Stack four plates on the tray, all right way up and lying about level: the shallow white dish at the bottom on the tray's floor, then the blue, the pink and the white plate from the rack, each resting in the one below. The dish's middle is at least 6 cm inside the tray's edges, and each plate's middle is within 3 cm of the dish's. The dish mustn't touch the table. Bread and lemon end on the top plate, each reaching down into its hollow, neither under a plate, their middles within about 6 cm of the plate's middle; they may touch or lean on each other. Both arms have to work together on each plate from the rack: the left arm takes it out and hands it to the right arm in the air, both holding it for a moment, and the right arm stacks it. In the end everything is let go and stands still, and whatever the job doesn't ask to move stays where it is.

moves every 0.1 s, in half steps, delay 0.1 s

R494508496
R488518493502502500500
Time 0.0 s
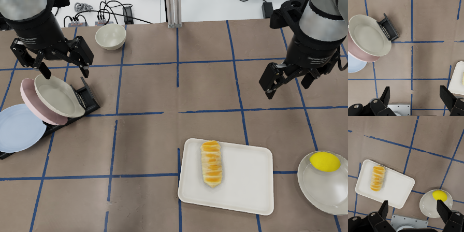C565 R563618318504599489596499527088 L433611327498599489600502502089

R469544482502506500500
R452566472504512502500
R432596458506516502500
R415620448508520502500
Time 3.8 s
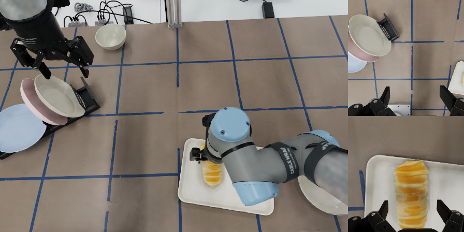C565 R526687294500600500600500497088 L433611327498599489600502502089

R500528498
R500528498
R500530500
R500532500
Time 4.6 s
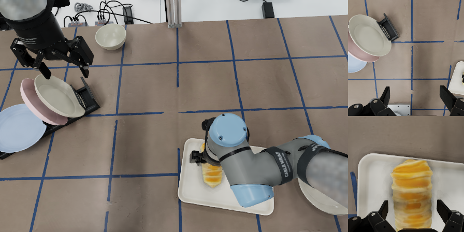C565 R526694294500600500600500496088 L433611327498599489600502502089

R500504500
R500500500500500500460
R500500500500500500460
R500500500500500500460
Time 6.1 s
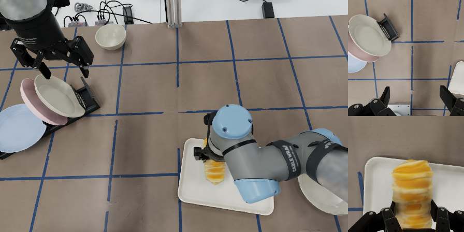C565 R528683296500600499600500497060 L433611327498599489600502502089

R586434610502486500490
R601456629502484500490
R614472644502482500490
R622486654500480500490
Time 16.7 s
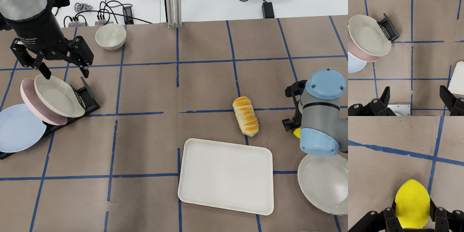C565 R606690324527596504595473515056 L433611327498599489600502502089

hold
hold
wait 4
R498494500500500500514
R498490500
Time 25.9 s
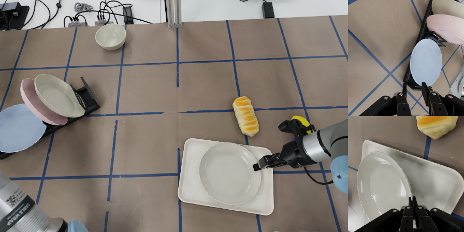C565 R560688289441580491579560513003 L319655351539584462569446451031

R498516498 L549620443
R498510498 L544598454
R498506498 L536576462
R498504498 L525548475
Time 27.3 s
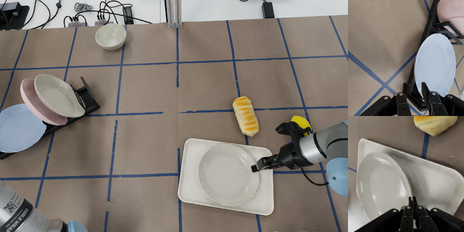C565 R559691288441580491579560513003 L326674343539584463568446450031

hold
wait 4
L504502502496500502500
L510502507492500502500
R502500500500500500514 L520508507486500505494
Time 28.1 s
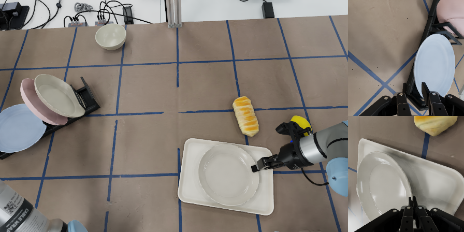C565 R559691288441580491579560513003 L327674343539584462568446451031

R502498500500500500507 L530516508482500507494
R508492502500500500514 L536534496484500507493
R512484501500500500514 L537550484488500505490
R524466503500500500506 L535556476492500502490
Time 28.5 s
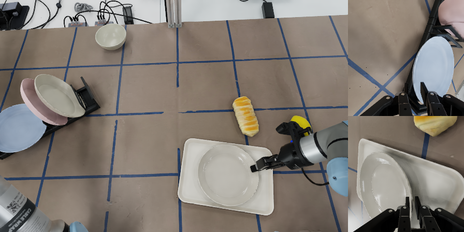C565 R560690288441580491579560513011 L330676344537582457570445454025

R534450504500500500510 L530560470496500502491
R550422507500500500510 L523544477498500502480
R563398511500500500510 L515528483500500502483
R567384511500500500512 L507516490500500500483
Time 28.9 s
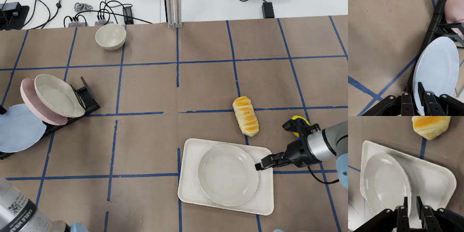C565 R564684289441580491579560513021 L334683341536582456570445455016

R569378510500500500511 L504508494500500500484
R556396507500500500508 L500502498500500500494
R544416506500500500507
R530446502
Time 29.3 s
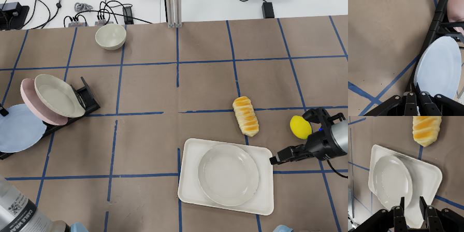C565 R571672290441580491579560513032 L334684340536582455570445456003

R518468501
R510484499
R504492500
R502496500
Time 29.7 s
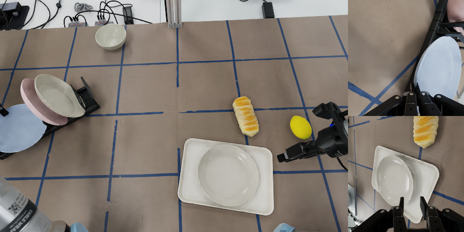C565 R574666291441580491579560513034 L334684340536582456570445456003

hold
hold
hold
hold
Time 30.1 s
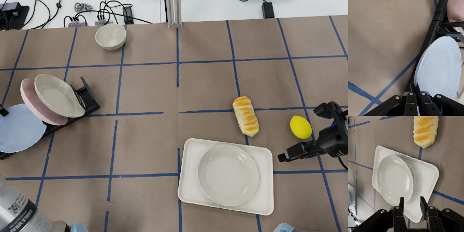C565 R574666291441580491579560513034 L334684340536582455570445456003

R494500502 L500498500498500502497
R490498505 L498496498
R475492511500504500500 L496492496494500506497
R461484516500506500500 L494488496493500510497
R447478523500510500500 L492482494491500515497
R435472529500512500500 L492478494489500519497
R428468532500512500500 L487462491489500519497
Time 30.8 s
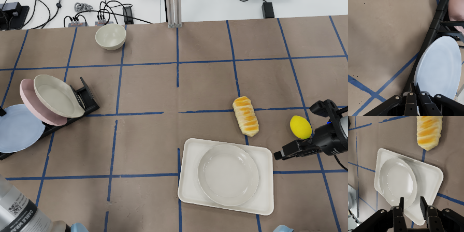C565 R570664292441580492579560511034 L333682339533582453573446457003

R424466534500514500500 L483448489491500517497
R420466534500514500500 L479418483493500512497
R418464534500514502500 L475392479496500508497
R418464534500514502500 L472358471
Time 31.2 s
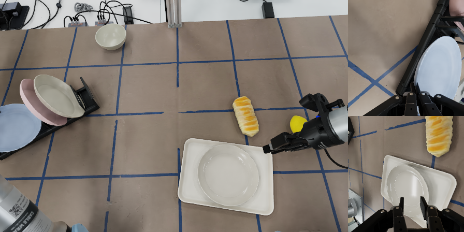C565 R562661296440580495580560506034 L331676338528582450576450459003

R418464534500514502500 L468332466
R418464536500514500500 L468312460
R418464536500514500500 L470298456
R418464536500514500500 L474294453
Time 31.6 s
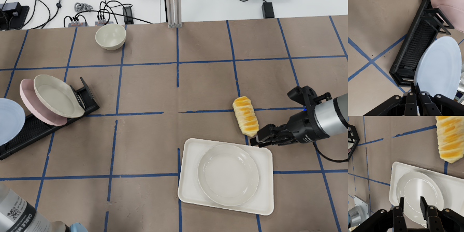C565 R552656300440580498580560502034 L327657334526582449577451460003

R418464534500514500500 L478294453
R418464534500514500500 L502318460502498498497
R418466534500514500500 L522340465502496496497
R418466534500514500500 L563382477504490494497
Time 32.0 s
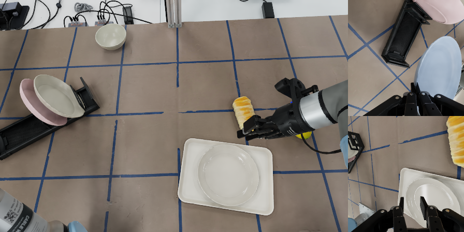C565 R542652305440580502580560497034 L325633329526582450577451460003

R418466534500514502500 L595416487506486494498
R418466534500512502500 L636458501508482492497
R418466534500512502500 L671492511510478491498
R418466534500512500500 L695518518509476489497
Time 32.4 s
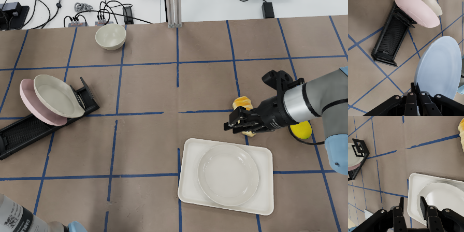C565 R533648309440580506580560493034 L334621327531583453578450462003

R418466534500514500500 L708536523511474489498
R418466534500514500500 L716544525511474489498
R418466534500514500500 L720548525511474489498
R418466534500514500500 L724550524511474489498
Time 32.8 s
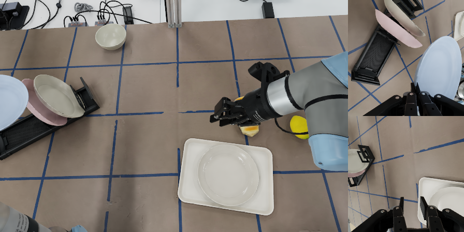C565 R522643313441580509579560488034 L361625330540583461579448469003

R418466534500514500500 L724552524511474489498
R418466534500514500500 L724552526511474487498
R418466534500514500500 L724552526511474487498
R418466534500514500500 L724550526511474487498
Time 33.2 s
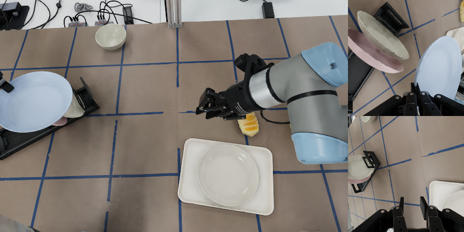C565 R514640317441580512578560484034 L384630333546583469580446474003

R418466534500514500500 L724550524511474487498
R418466534500514500500 L726550524511472489498
R418466534500514502500 L724550524511472489498
R422468532498512502500 L711546523511474489498
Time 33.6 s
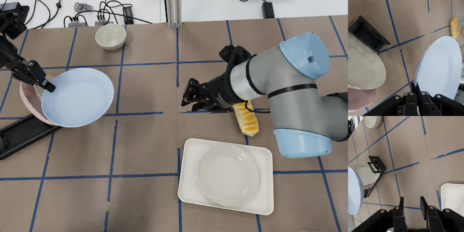C565 R503635322442580516577560479034 L414637336553582480580443482003

R427472530498512502500 L697544520511476489498
R441478523498510500500 L659534516510482491498
R453484518500508500500 L625528511506486492498
R469490512 L582518506504492494498
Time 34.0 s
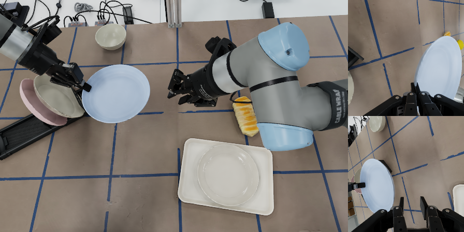C565 R496632325443580519576560475034 L434641339557581488580441486003

R480494507 L550512503502494496498
R490498505 L528506501
R494500502 L516504501
L510502499
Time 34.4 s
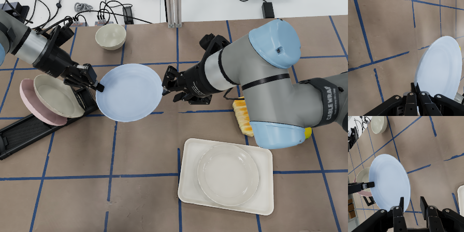C565 R493631326443580520575560474034 L441643339559580490579440488003

L506502500
L504502500
hold
hold
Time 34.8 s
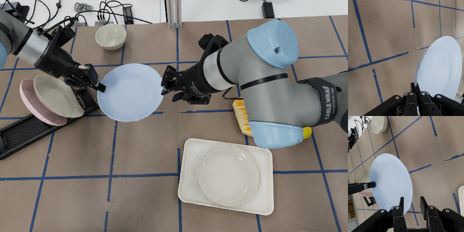C565 R492631326443580520575560474034 L442643339559580491579440488003

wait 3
R498506500
R496512502
R486526507500500498495
R479542511500500498495
R467556514500500498494
R459566516
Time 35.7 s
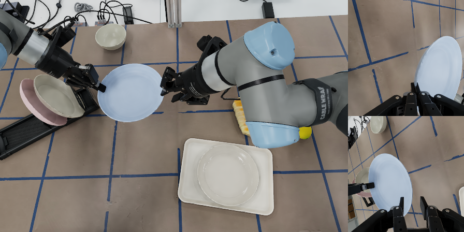C565 R491633327443580520576560474031 L442643339560580491579440488003

R459564514500500498489
R461560514500500498489
R470544510500500498477
R480530507500500500477
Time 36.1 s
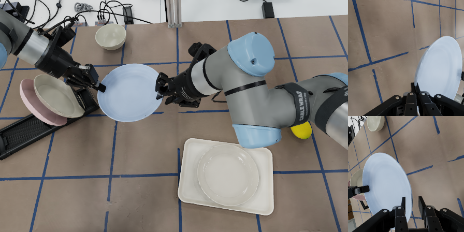C565 R487641329444580520576559474023 L442643339560580491579440488003

R488516505500500500481
R494506502502500500483
R496502502500500500494
R498500500500500500495
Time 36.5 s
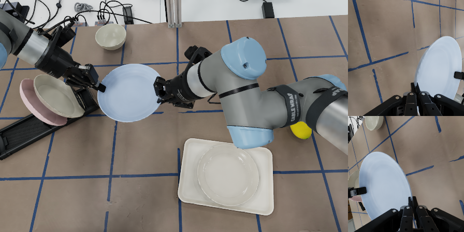C565 R485643329444580520576559474004 L442643339560580491579440488003

R498500500
hold
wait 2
L502500500500500500514
hold
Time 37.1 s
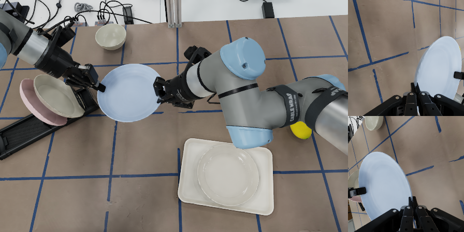C565 R485644329444581520576559474004 L442643339559580491579440488003

L498494500500500500520
L494488500500500500520
L466456504500500502516
L440426509498498506512
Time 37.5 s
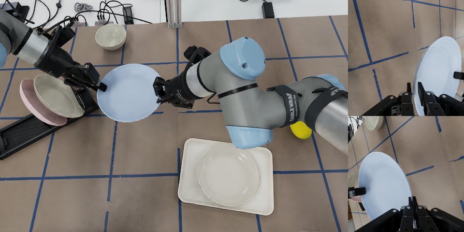C565 R485644329444581520576559474004 L442643339560580491579440488019

R512504493 L417406514497494516508
R523506487500496500497 L401396519495490526507
R560518467500490498497 L395408522492482542500
R591526449500482496497 L391422524489476555500
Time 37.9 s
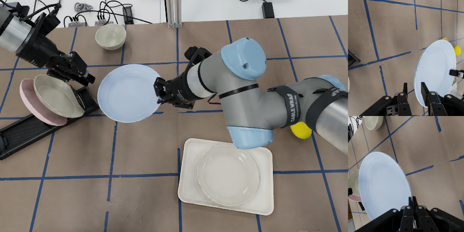C565 R486644328444581519577559475004 L432632342554584491583446491029

R628538427500476494497 L393444526486468571500
R656546412500470494497 L397460527484464583500
R673552401500468494497 L399474527483460591500
R683556394500466494497 L402482531481458597500
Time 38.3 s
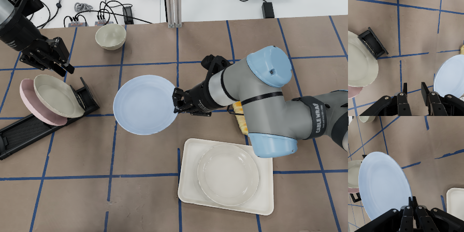C565 R500648321444582514580558482004 L420626344532594491595468503029

R688558390500464492497 L402484531481456599500
R690558388500464492497 L404486533481456601500
R690560386500462492497 L404486531481456601500
R690560386498462494497 L405486529483458601500
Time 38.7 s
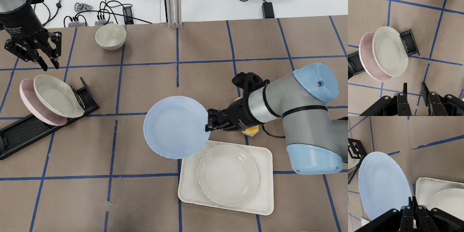C565 R522655309446584506583555493004 L408624347494599484597509522029

R680566390498464494497 L405496523485460593500
R669572397498468494497 L407506517485464587500
R643586410500472496497 L408526505488470573500
R620598424500476496497 L408542495489476559500
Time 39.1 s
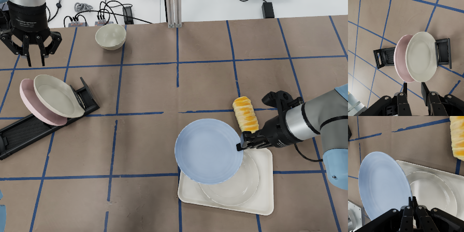C565 R544662297448585497585552506004 L397624350461588473581547536029

R587612443500482496497 L415558484492484542500
R562620459500488498497 L421570474495490528500
R539610474500492498497 L437566473497494516500
R521596485 L449556477499496510500
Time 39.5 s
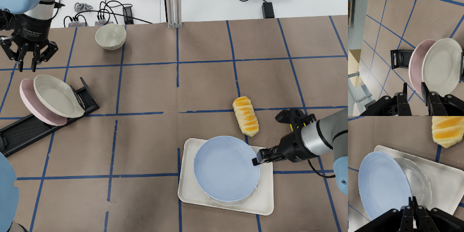C565 R557677289450586493585551513004 L386631348446577466566564540029

R512570491 L467538482
R506548494 L479520489
R502530496 L490510493
R502516496 L494504496
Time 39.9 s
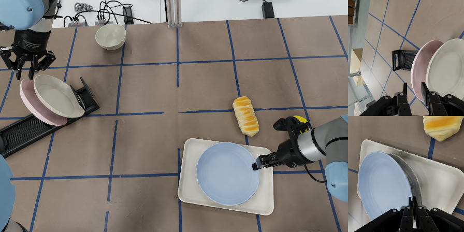C565 R558684288450586492585551514004 L382636347445576465564565540029

R502510498
R502506498
R502504498
hold
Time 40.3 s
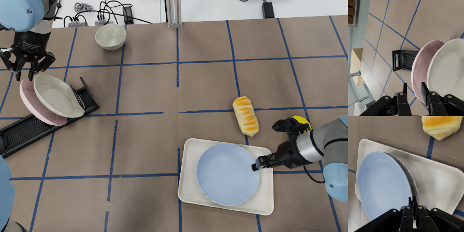C565 R558685288450586492585551514004 L381636346444576465564565540029

hold
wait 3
R498498500 L498504498
L494510494
R496496500500500500514 L485524485
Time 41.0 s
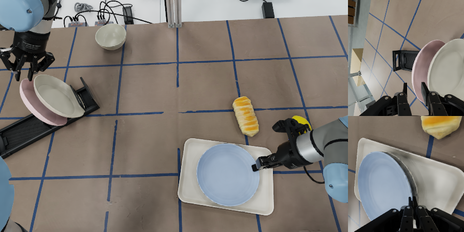C565 R558686288450586492585551514004 L381636346444576466564566540029

R496494500500500500507 L477536477
R498484500500500500514 L466550472500500498494
R502476502500500500514 L458562466500500498494
R514458505500500500506 L458560468500500500486
